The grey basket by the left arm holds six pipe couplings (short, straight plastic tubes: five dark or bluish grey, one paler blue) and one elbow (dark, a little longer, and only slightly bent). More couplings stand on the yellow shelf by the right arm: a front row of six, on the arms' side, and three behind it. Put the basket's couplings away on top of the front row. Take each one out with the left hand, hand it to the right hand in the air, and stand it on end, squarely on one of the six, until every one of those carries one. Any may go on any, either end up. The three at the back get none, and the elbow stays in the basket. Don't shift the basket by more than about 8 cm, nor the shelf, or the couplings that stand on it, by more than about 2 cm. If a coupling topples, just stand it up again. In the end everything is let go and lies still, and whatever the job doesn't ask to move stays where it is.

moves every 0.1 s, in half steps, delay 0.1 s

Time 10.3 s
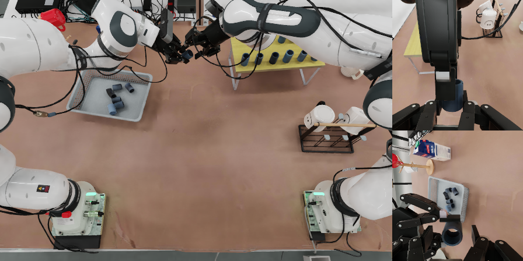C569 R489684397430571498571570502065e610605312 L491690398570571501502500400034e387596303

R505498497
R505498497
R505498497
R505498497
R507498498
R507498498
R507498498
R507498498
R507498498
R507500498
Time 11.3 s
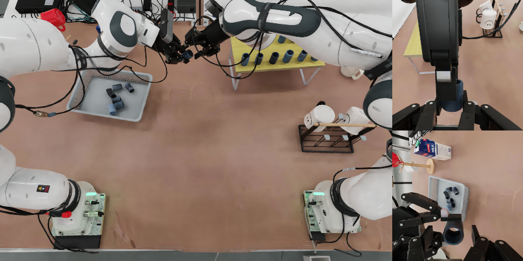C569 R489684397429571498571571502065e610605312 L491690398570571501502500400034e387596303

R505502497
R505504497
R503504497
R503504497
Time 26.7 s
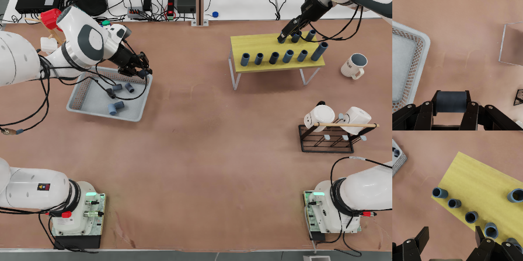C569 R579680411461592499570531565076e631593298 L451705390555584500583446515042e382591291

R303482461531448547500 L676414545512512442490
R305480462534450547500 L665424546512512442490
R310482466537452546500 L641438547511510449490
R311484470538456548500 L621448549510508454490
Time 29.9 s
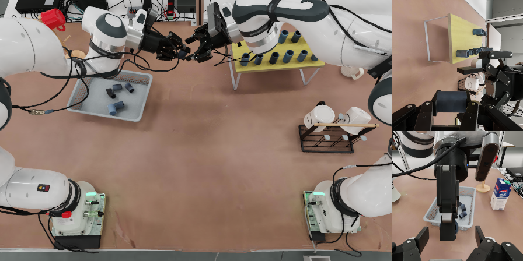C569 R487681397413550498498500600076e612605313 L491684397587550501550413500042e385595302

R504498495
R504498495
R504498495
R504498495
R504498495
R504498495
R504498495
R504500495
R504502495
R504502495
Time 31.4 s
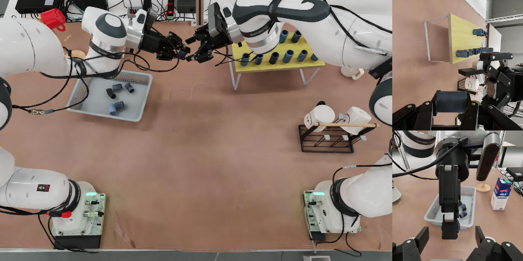C569 R488681396414550498498500600076e612604312 L491684397587549501549413501042e385595302

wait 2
R496498502
R494498501
R490496499
R484494500
R484494500
R483492502
R485494506
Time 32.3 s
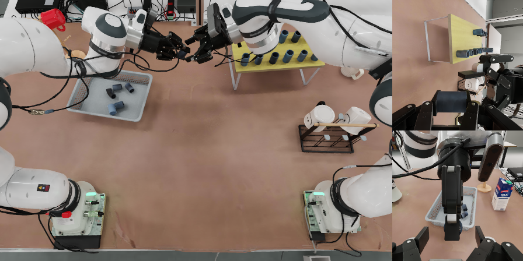C569 R487681395414550498497499600076e612604312 L491684398587549502549413501042e385595302

R488494508
R489494509
R491496511
R491496511
R491496511
R491496511
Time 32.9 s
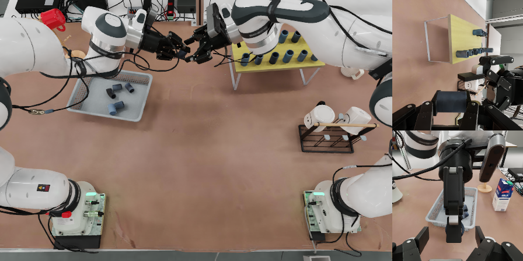C569 R487680395413550498497500600076e612604312 L491684398587549502549413501042e385595302

R491500508
R492504506
R495508506
R498510506
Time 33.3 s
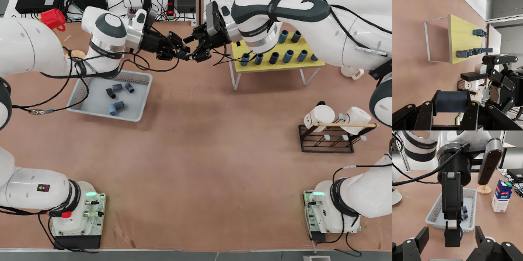C569 R486679396413550498498500600076e612604312 L491684398587549502549413501042e385595302

R498510506
R499506504
hold
hold
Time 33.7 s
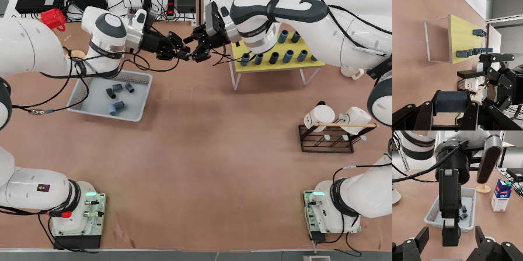C569 R485680397413550498498500600076e611605313 L491684398587549502549413501042e385595302

hold
hold
hold
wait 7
R503500497500500500460
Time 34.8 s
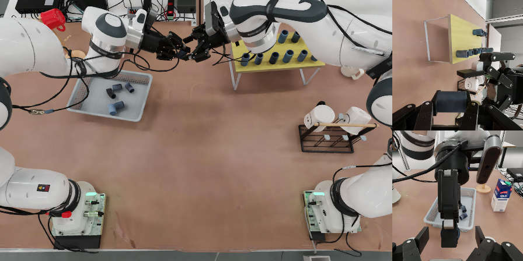C569 R485680397413550498498500600076e611605313 L491684398587549502549413501042e385595302

R503500497500500500460
R503500497500500500460
R503500497500500500460
R503500497500500500460
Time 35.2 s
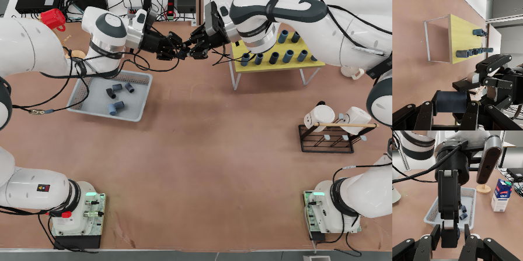C569 R485680397413550498498500600033e611605313 L491684398587549502549413501042e385595302

R503500497500500500467
R503500500500500500470
R503500500500500500470
R503500500500500500470
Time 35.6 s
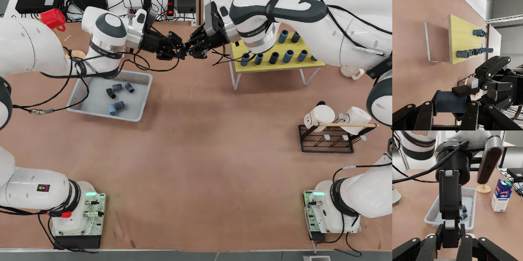C569 R485680396413550498498500600030e611605313 L491684398587549502549413501042e385595302

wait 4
L501498498500502500523
L500498497500502500523
L500498497500502500523
L498500499499500502516
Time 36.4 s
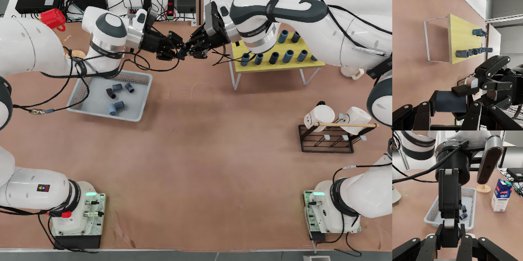C569 R485680397414550498498500600030e611605313 L491684397587549501549413501062e385595302

L496502502
L496502502
L496502502
L496502502
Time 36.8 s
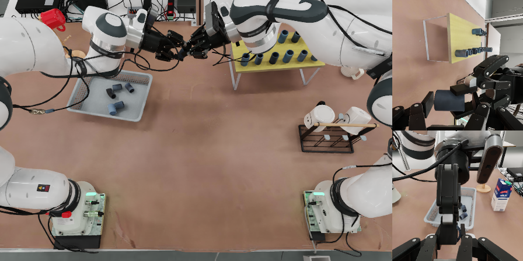C569 R486680396414550498498500600030e611605313 L491684397587549501549413501065e385595302

L496502502
L496504502
L497502500
hold
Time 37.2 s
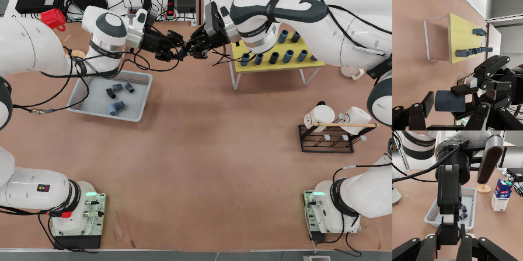C569 R485680396413550498498500600030e612605313 L491684397587549501549413501065e385595302

R503502500 L492496501
R506502499 L484492500
R514508499 L464480499
R521512500 L446470496
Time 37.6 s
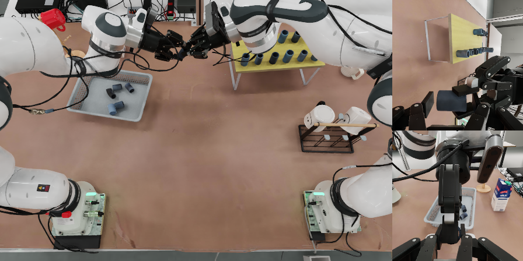C569 R486680397414550498498500600030e612605313 L490684398587550501550413501065e385595302

R534514500497502497490 L427470488508506506500
R546512502495506496490 L409476478514510512500
R564510504491514489490 L395504467524518525500
R579506506484520484490 L387532455533526535500
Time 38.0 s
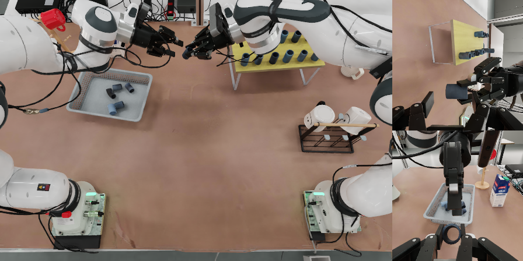C569 R490683398415552499500501600030e613604312 L481681400585553501553415497065e384594299

R606504510479532475490 L369564445542536546500
R628506516474540468490 L354584441546544551500
R658506520474548465490 L337600439548550555495
R678508521474552465490 L327606439546554557495
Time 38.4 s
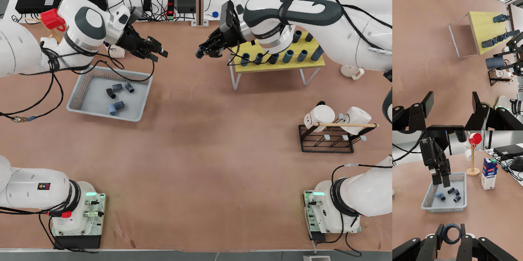C569 R505684400421562506516511598030e617599307 L463691396570572499568433471065e382591293

R695510522476556467490 L324608439542558556493
R704512522477558468490 L325608438539560556500
R705512523480560471490 L325608438532564555500
R704512524483560473490 L328608437529566556500
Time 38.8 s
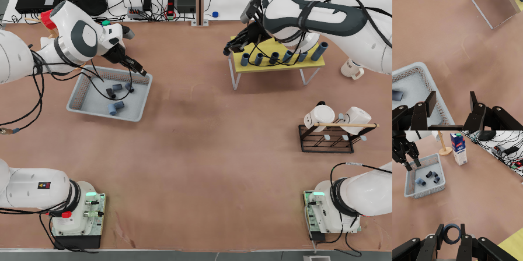C569 R533686405437575518544517588030e623593297 L438708391545589499571464440058e381590289

R701512525486562476490 L338606441522568555500
R701510525489564475490 L352606444518568554500
R698510525492566478490 L376602451511560546500
R697508526495566481490 L398604459506554536500
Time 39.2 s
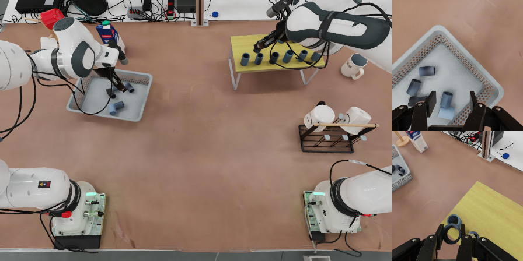C569 R567688411458586531575513565030e629590288 L412726384512599500552493415058e379590290

R685506525500566484490 L428600468502542525500
R677506523502566486490 L445594475499532517500
R655504520505560488490 L467578483498520509500
R638504519506556490490 L482562487499512504500
